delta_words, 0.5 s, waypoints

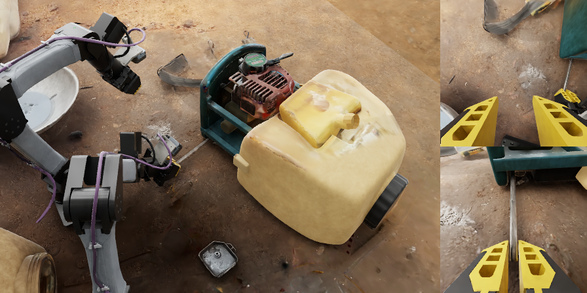R -139 963 646, 60 63 50, 67 -5 -74, 10. L -268 788 812, 25 91 32, 78 0 -63, 47. Camera 986, 0 80 60, 100 0 0

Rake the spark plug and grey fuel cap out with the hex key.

R right 28 up 4 away 34 tipaway 2 ccw 1 close 10 L right 0 tipaway 0 open 1
